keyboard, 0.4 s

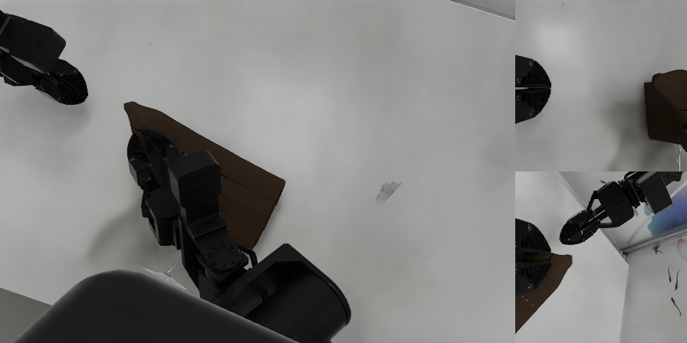R -154 804 185, -47 47 75, 88 28 38, 9. L -276 892 284, 38 91 -19, -44 0 -90, 0. Camera 966, 0 98 18, 100 0 0

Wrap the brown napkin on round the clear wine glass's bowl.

R> a3 f13 w1 x9
